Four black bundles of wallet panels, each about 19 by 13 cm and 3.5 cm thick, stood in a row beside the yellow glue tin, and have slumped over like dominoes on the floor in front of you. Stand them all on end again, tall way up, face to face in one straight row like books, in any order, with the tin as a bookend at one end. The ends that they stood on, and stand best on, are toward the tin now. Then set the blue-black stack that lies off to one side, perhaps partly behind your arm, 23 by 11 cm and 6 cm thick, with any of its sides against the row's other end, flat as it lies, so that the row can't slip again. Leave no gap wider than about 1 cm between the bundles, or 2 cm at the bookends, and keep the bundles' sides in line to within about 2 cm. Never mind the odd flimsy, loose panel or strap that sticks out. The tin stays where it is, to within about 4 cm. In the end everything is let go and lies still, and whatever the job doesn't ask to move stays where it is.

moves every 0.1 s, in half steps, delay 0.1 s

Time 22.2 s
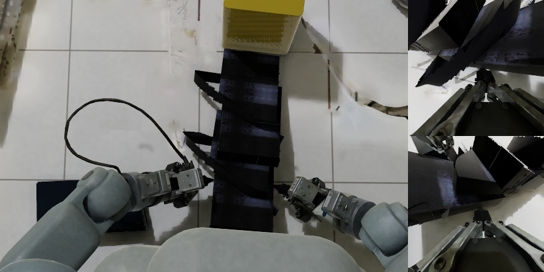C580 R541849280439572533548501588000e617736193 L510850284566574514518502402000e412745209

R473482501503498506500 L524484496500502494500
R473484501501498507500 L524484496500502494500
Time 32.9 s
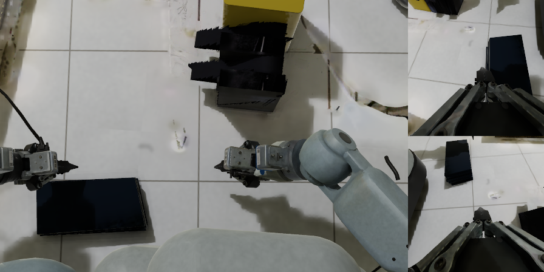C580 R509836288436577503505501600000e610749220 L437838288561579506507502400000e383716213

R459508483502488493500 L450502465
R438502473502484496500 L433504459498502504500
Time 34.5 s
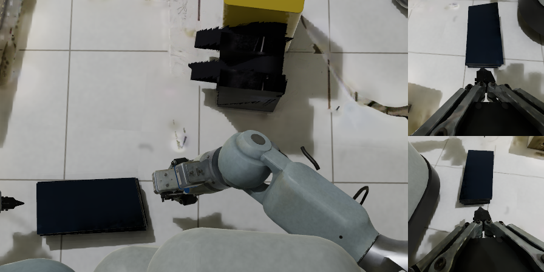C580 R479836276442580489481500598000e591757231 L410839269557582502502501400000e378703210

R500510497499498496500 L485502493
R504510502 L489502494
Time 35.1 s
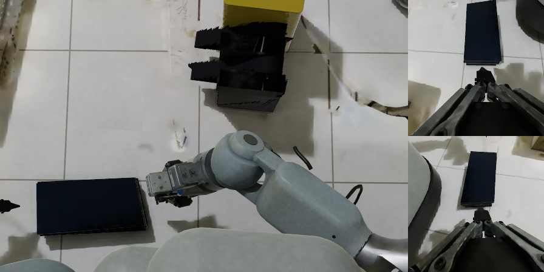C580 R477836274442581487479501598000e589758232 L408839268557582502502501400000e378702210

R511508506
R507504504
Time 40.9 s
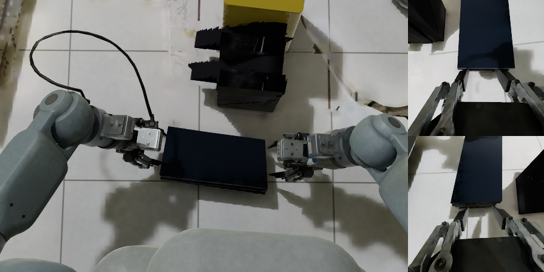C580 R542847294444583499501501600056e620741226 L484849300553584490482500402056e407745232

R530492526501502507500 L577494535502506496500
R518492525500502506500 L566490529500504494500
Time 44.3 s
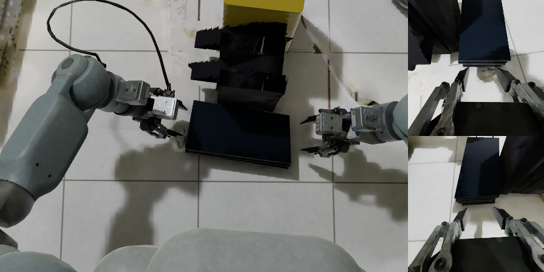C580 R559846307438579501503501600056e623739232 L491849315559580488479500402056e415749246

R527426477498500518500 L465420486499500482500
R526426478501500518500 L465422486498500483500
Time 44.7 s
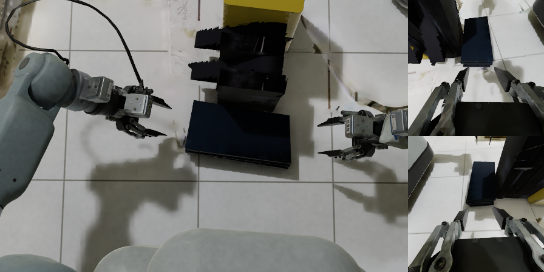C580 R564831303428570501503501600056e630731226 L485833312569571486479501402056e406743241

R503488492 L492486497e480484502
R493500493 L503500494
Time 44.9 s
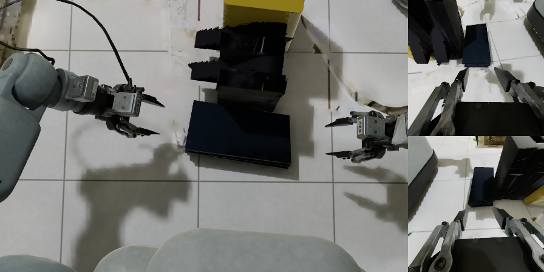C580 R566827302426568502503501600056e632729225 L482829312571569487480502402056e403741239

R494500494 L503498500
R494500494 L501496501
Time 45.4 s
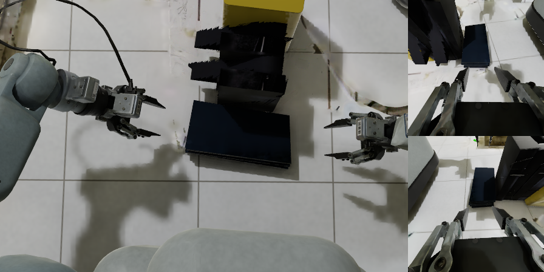C580 R566827302426567501503502600056e632729224 L483829311571569487479502402056e403741240

hold
hold
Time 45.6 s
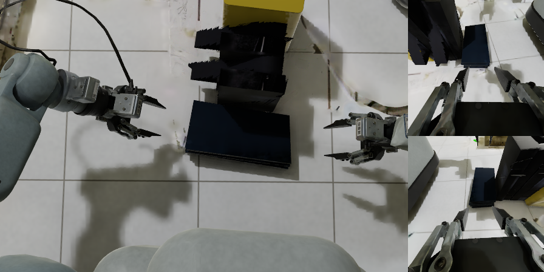C580 R566827301426567501503502600056e632729224 L483829311571569486479502402056e403741240

hold
hold
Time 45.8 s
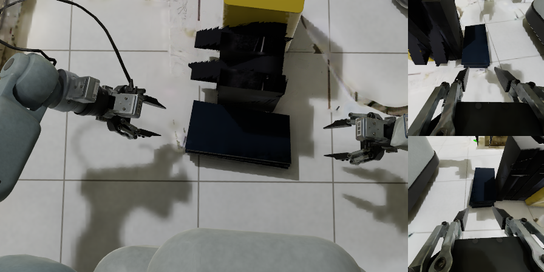C580 R566827301426567501503502600056e632729224 L483829311571569486479502402056e403741240

hold
hold
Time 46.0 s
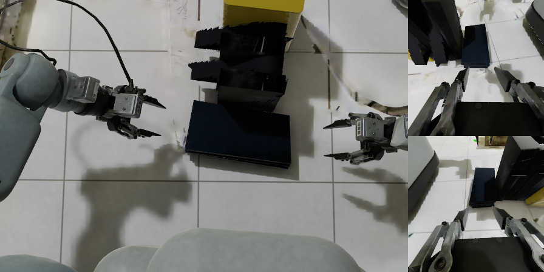C580 R566827301426567501503502600056e632729224 L483829311571569486479502402056e403741240

hold
hold
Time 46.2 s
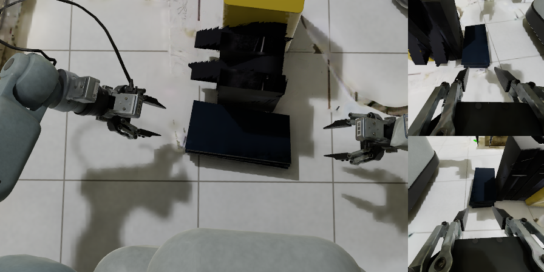C580 R566827301426567501503502600056e632729224 L483829311571569486479502402056e403741240

hold
hold
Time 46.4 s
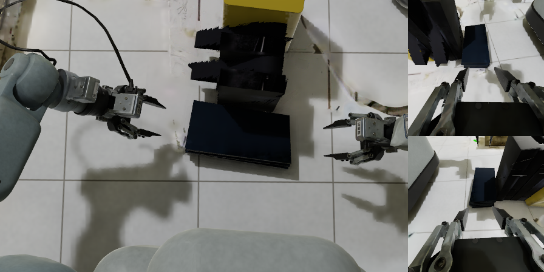C580 R566827301426567501503502600056e632729224 L483829311571569486479502402056e403741240

hold
hold
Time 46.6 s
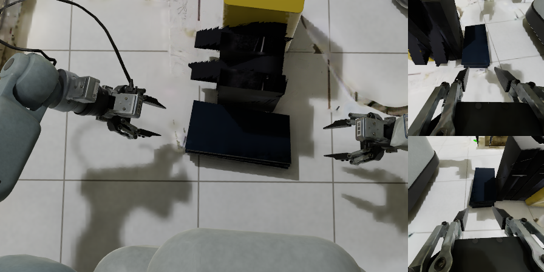C580 R566827301426567501503502600056e632729224 L483829311571569486479502402056e403741240

done
